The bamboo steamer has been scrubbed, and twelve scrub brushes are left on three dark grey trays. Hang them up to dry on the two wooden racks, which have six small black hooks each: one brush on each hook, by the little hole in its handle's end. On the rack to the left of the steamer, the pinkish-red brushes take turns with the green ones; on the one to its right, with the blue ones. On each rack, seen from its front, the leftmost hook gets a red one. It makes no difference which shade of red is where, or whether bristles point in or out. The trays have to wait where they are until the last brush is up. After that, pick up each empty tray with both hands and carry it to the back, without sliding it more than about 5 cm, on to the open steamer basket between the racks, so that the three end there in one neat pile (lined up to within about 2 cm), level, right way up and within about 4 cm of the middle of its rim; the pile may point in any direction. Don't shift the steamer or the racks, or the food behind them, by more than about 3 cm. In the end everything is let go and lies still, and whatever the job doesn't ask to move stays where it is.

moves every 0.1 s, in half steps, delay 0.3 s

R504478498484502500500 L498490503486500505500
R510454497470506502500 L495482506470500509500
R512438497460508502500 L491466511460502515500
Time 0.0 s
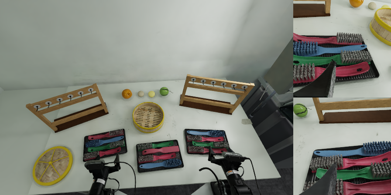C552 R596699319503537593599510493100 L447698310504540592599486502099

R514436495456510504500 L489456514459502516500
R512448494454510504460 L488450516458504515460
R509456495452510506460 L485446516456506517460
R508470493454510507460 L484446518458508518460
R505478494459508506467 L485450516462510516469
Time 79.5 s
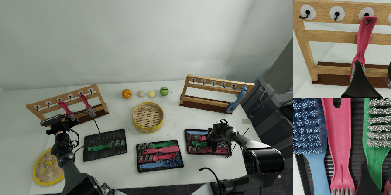C552 R592725334503600502491502400029 L386666351457531585589500545038

R502510501493500499500
R502506501
R502502501
R502498501500502500483
R502498501500502500483
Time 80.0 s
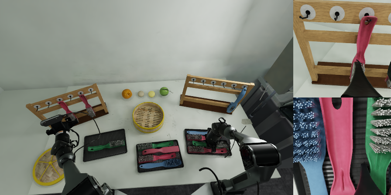C552 R593728334503600498491498400029 L386666351457531585589500545038

R502498501500500500488
R502498501500500500488
R502498501500500500488
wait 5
R499492502 L526488490503506505500
R500486500 L552476479506510512500
R500482500 L572468473508514516500
R500484500 L552478482506512512500
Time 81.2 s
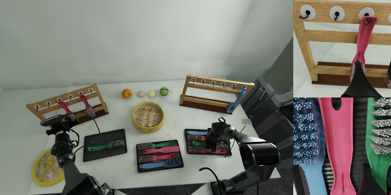C552 R593728334503600497491498400025 L387666350457531585589500545038

R499474502 L554480483507512511500
R499464502 L563478478507514513500
R499456502 L575474472509518517500
R497468500 L554482483507514513500
R493462499509500507490 L556484483507514513507
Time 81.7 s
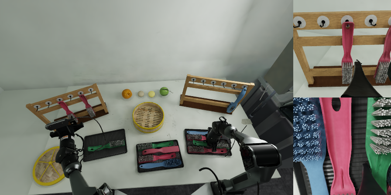C552 R593724334504600497490497401025 L399660344462522590592506538038

R486450499517502514490 L564484476508516516507
R483438499521504519490 L577480469511518519500
R485458493515502514490 L556484480509514515500
R471464488513496515490 L556488480509514515500
R460460486514490518490 L564486474509516517500
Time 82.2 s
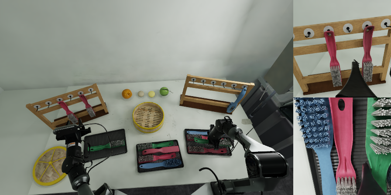C552 R592715335499600505489505401025 L412655339469512594595513529045

R450454486517488521490 L575484469514518518500
R438454485514484524490 L579484468514520521500
R431458481512480524490 L580486466514522524500
R432466480510478523490 L572488470515520520500
R429466480510476523490 L575490469515522520500
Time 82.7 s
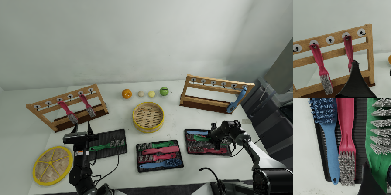C552 R586706334487598515492514401025 L426651332479500598595524520045

R424464481512474524490 L577490466516522522500
R432468483508478522490 L563490471514520518500
R431466481508476522490 L566492471514522518500
R425462482509474525490 L571494467515524520500
R435466485508476522490 L562496472512522517500
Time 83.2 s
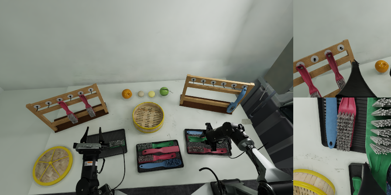C552 R573699331470594518504520402025 L441649325495487599592537510045

R431460487510476523490 L565498472512524517500
R424454486510472526490 L570498469514528518500
R437460489510478523490 L558500474509524515500
R434456487509476525490 L560500476509528515500
R428452485510474526490 L564500474509530515500
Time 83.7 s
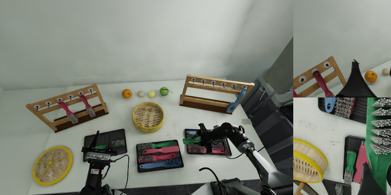C552 R560694328455588515517525405025 L455648318514477596588548499045

R439458488508478522490 L550500478507524511500
R437456486507476523490 L553498475507528508500
R430452486507474526490 L558500474504534508500
R441460487506478522490 L549502480502528507500
R437458486506476525490 L548502481499528507500
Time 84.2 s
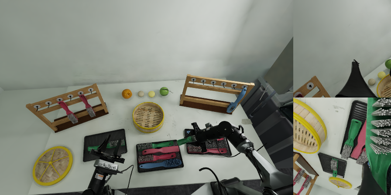C552 R549686325440580511527533409025 L467647313534473590581556486045

R431454484506474528490 L552504482498534506500
R441460487504478524490 L543504488496528505500
R438456485505478526490 L544500486498530506500
R432450483506474528490 L550496485496534505500
R443458486504478524490 L541496486496528505500
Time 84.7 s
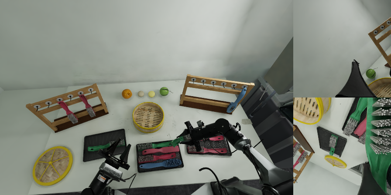C552 R537679323428569503536541416025 L478648308556475579572561468045

R440452486505478526490 L543496488496530505500
R434448484505476529490 L550498488495534506500
R445454485506480525490 L540496491496528505500
R445452485505480526490 L541496494498528506500
R445454485505482526490 L538494497496526505500
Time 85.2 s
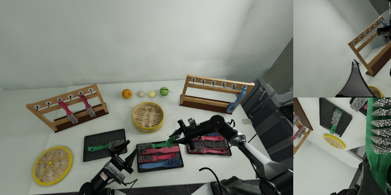C552 R525671321418557493541549423025 L487649305573480566561562451045

R445454485505482526490 L541494496496528505500
R461464488502488520490 L527494498498518503500
R467468490502488517490 L522494502500516503500
R470470489503490515490 L519494505502514504500
R470470489503490515490 L521494506505514504500
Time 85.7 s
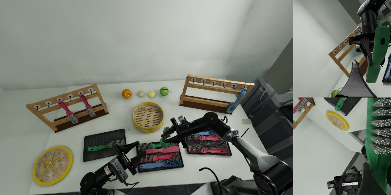C552 R516664319412545485542557429025 L495649303584485552548563440045

R475472490503492515490 L518496506503512502500
R476474492502492514490 L515496504503510502500
R478476493503492512490 L512494504502508501500
R479476491501492511490 L512492504502508501500
R479476491501492511490 L513494505502508501500
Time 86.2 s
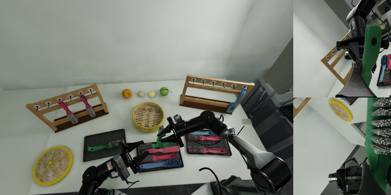C552 R512661318410539481541561432025 L498649303589487544541566437045

R482480491501494511490 L512496504502508501500
R488484493501496508490 L509498505
R492486494499498507490 L505496504
R494488495501498506490 L503496502
R494488495 L502496504
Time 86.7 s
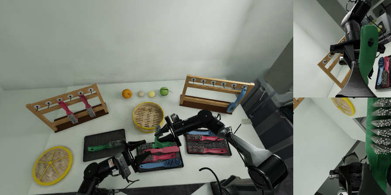C552 R509658317409535478541563434025 L500648303591487540537567435045

R494490495 L502496504
R494490495 L502498504
R495494496
R498496499
hold
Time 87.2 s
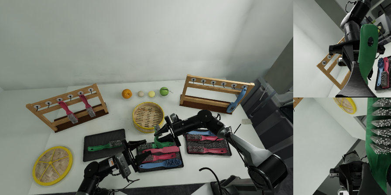C552 R508657317409534477540564435025 L501648304591487539537567435045

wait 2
L503498505
L507498511500498497500
L504498511
L505500514
L507500513
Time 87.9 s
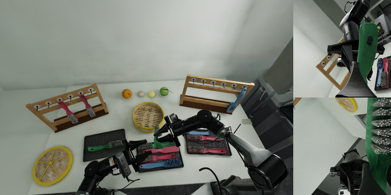C552 R508657317409533477540565435025 L502648304592487537536567435045

L510500513
L510500513501498498500
L509500512
L510498510
L508498509
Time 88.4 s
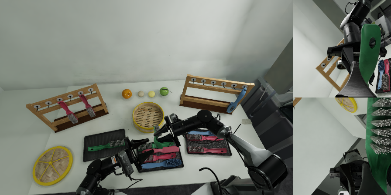C552 R508657317409533477540565435025 L504648305592486538537567435045

L508498509
L510500510
L511500511
L510500513
L510498513
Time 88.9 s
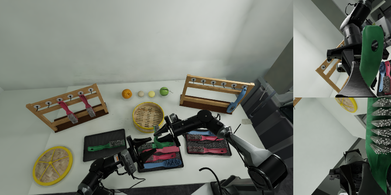C552 R508657317409533477540565435025 L506647306592485537537567435045

L511498511
L510498510
L510500510
L511500511
L510498510
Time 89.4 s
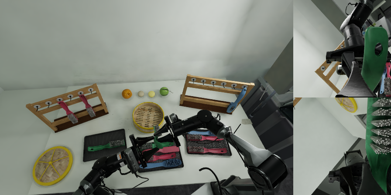C552 R508657317409533477540565435025 L509647307592485537537567435045

L505498509
L502500504500500500500
L501500498
L500498497501502498466
L500498497501502498466
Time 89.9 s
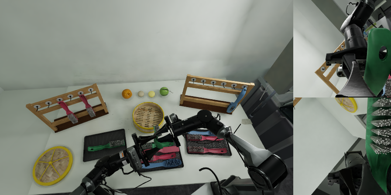C552 R508657317409533477540565435025 L511647308592485538537567435045

L498498499501500498481
L500500497500500500484
L500500497500500500484
L500498497500500500484
hold
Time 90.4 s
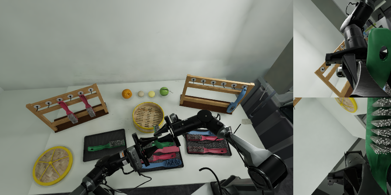C552 R508657317409533477540565435025 L511647308592485537537567435028

hold
hold
hold
R500500500500500500518
R500500500500500500518
R500500500500500500512
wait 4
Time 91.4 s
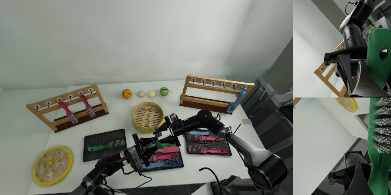C552 R508657317409533477540565435041 L512647308592486537537566435028

R512496504500506500500
R525492507502510501500
R549484513505520504500 L487502497
R569478519508528503500 L473504492
R555484515508522503500 L477504490
R560494514511524496500 L463504486502490491490
R572504515513528487500 L443506488504476482490
R560506514511524486500 L447504494504476485490
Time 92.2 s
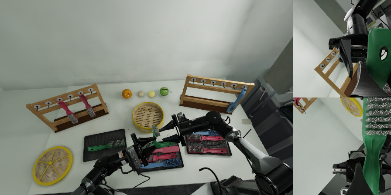C552 R517653319406531489530568434041 L509648309591487539537566435028

R563518514509528482500 L440502512502470484490
R573530514509532479500 L434504522501464483490
R561530512508528481500 L446506521500470487490
R566534513506530479500 L441508530497466488490
R573540514504534478500 L434508535495464486490
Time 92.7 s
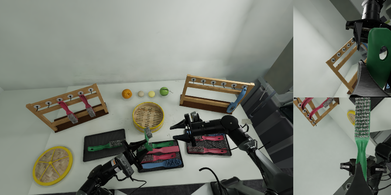C552 R529653321408539507525571434041 L498649308582477552554562442028

R561534512504528482500 L447506529496470489490
R563540511503530480500 L443508534494468488490
R570544511503534477500 L437510542491464488490
R560538511500530480500 L446508534493470489490
R564542512499530479500 L444508540492468491490
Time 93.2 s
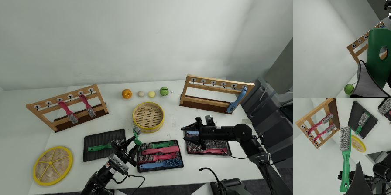C552 R542658322416549524522571433041 L487651314567474569569555454028

R571548510499534479500 L437510545489466489490
R561542510499530482500 L448508538491470493490
R564544509498530480500 L446514544486470492490
R571548510496532479500 L442516548483468492490
R562544508495528481500 L451510543486474492490
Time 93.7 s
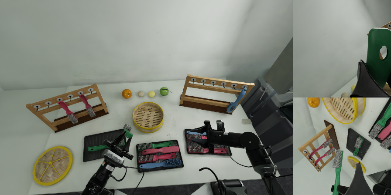C552 R554666323430560540517568428041 L475653322548475584583546467028

R565548508493530479500 L449506546486472492490
R572552508490532480500 L445506551485468493490
R565548508492528481500 L450504545487472495490
R568550505488528480500 L449506546485472493490
R572554505486528479500 L448506551482470491490
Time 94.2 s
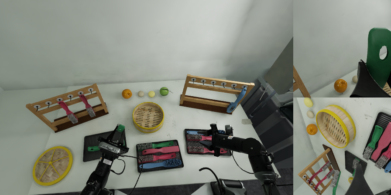C552 R566674324446569548511562423041 L465656332529483594590538479028

R565550505486526482500 L454506545485474493490
R568554505482524481500 L449508549483472492490
R570560504476526482500 L445508554482470491490
R563554504480522484500 L453506547486474492490
R564558502475520483500 L451506550485474490490
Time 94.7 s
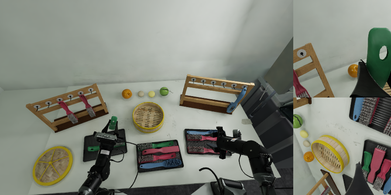C552 R578682324463579549505555416041 L456659341509494599595531493028

R567562502472520483500 L446508557481472488490
R560556501474518485500 L455506548485476490490
R561556500474516485500 L452508551484474488490
R561560500471514485500 L448508556484474485490
R556554500473512486500 L454506553487476487490
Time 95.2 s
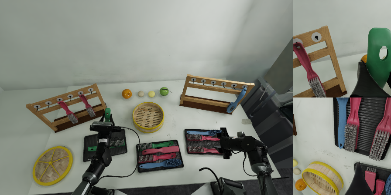C552 R589693325477590538497538408041 L445662353490508599597522508028

R556554500473510486500 L453508554487478485490
R554552502473508486500 L453508557488478483490
R554550502473506486500 L454508558488478483490
R539534502483504489500 L470504538493486489490
R529528502486502492500 L475502532495490491490
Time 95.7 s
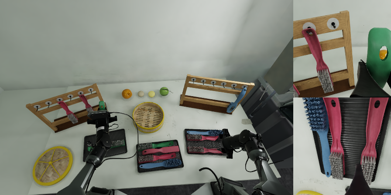C552 R598704324484597519493518402041 L435664365474520595596512523028

R524526501486500492500 L479500530496492492490
R523528500486500492500 L481500534497492490490
R520524500489498491500 L482500529496494492490
R519520502492498494500 L486498525498496493490
R516518502495498493500 L490498520497496495490
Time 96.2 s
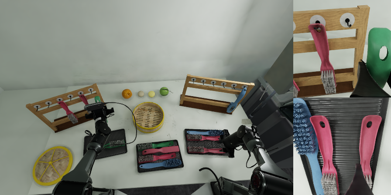C552 R603710324488599506492505400041 L429665372467527591594505533028

R513516503495498493500 L492498517498498496490
R514516501495498493500 L492498517498498496490
R513516503494498495500 L492496517498498496490
R513514503494498495500 L495496516500498497490
R510510503497498495500 L497496510
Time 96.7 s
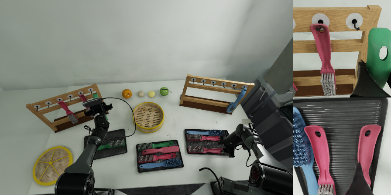C552 R605714323490599501493500400041 L427666377465530589593501536028

R509506502 L499496504
R507504501 L500494503
R509504502 L500492503
R507504501 L500492503
R506504502 L502494501
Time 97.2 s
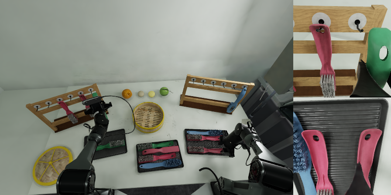C552 R605715323490600498493497400041 L426666378464531588593500538028

R504502501 L502496501
hold
hold
hold
hold
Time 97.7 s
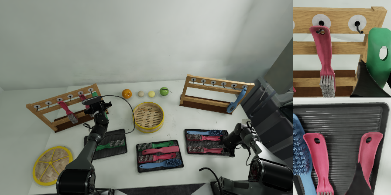C552 R607715324492600498494497400041 L426666379464531588593500537028

R500506500503500500500 L496498502
R499512502507500498500 L489496504
R500514500507500498500 L489496504
R498516499507500498500 L488498506
R500514500510500497500 L488500509
R498512499510500497500 L491502508
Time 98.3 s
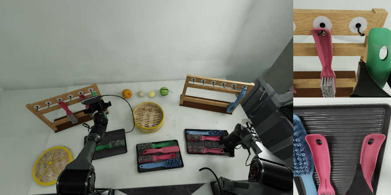C552 R607717324493600500494500400041 L424665379464531588593499538028

R497512500510500497500 L491500508
R497512500510500497500 L491500508
R497510500510498497500 L491498508
R497512500503498500500 L490500510
R497514500498498503500 L490498510
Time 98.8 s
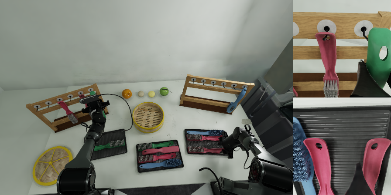C552 R607720324495600505493505400041 L422665380464531588593499538028

R497512498 L491500508
R497508498 L494502511
R497504500 L495504513
L496504512
L497502508
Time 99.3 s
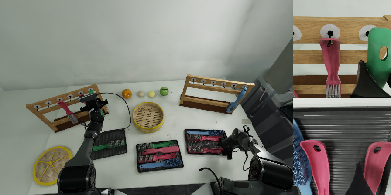C552 R607722324496600505495505400041 L420664382464531588593500537028

L499502504
hold
hold
hold
hold
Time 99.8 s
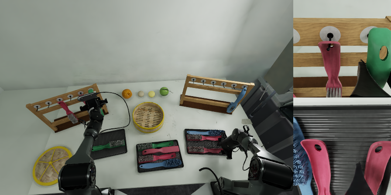C552 R607722325495600506495506400041 L419665383465531588593500537028

R501502496 L499502502
R502504497497500500500 L498502503
L498502506
L495502509
R500504500497500500500 L497502510
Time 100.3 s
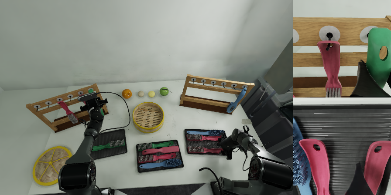C552 R607723324495600505495505400041 L419665384465531588593500537028

R500510500494500501500 L495500509
R502512501493500502500 L497500508
R500512503493500502500 L495504509
R502512507493500502500 L494506511
R502510507 L495506509
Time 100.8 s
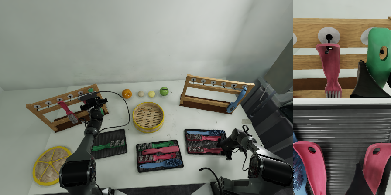C552 R606725323493600501495501400041 L419666386465531588593500537028

R502504507 L496510505
R500500500 L500500500
L500500500
hold
hold
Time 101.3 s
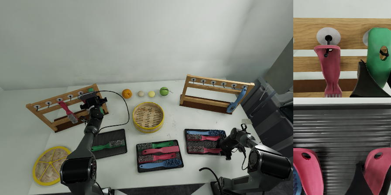C552 R606727323492600498495498400041 L418667387465531588593500537028

R500500500500500500471 L500500500500500500514
R500500500500500500471 L498500499500500500511
R500500500500500500483 L500500500500500500507
R500500500500500500485
R500500500500500500485
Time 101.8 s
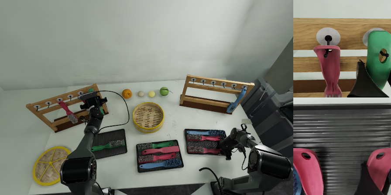C552 R606727323492600498495498400028 L418667387465531588593500537039

R500500500500500500485
L503502490
L508500481
R500490500 L518502458
R500482500 L524500440
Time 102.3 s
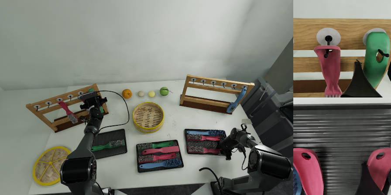C552 R606727323492600498495498400028 L418667387465531588593500537039

R500464500 L528508425498506493500
R500450503 L524516420495514486500
R500452503 L518520435494514485500
R502452504512496494490 L514534437488512483500
R504450508523490490490 L511544435484512482500
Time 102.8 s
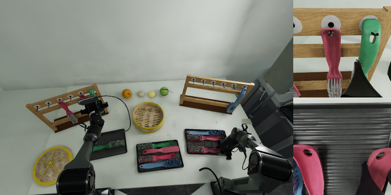C552 R606723323492600499495498400028 L422667376469533589594498534039

R505458507524490488490 L509542443484510485500
R507456511527486485490 L504548442481506482507
R508452519532482482490 L502554438476504482507
R506460518527486485490 L504544452480504484500
R509456525528484484490 L503548451477500484500
